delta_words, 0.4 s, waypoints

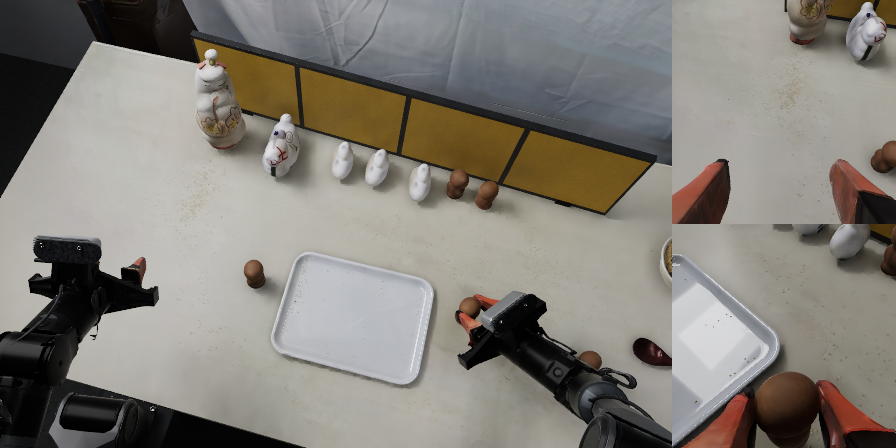R 223 905 277, -49 55 67, 82 2 58, 37. L -311 757 299, 6 66 75, 99 2 -10, 57. Camera 985, 0 90 43, 100 0 0

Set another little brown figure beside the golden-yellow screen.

R right 89 up 23 away 156 tipaway 2 cw 18 tipright 2 close 5 L right 0 open 1
